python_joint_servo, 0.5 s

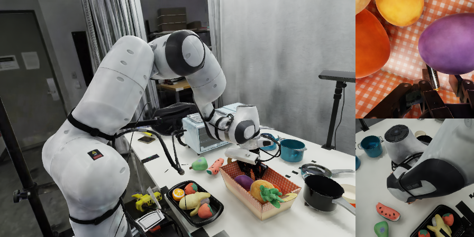R joints 18 42 -9 -110 0 152 1, 605 93 31, 1 -9 -100, -20 98 -9, 34. Camera 34 -410 614, 41 85 -33, 87 -47 -13
arm.servo_j([0.323, 0.733, -0.154, -1.917, 0.006, 2.660, 0.013])
arm.gripper.move(0.034)

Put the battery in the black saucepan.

arm.servo_j([0.322, 0.760, -0.155, -1.887, -0.016, 2.662, 0.036])
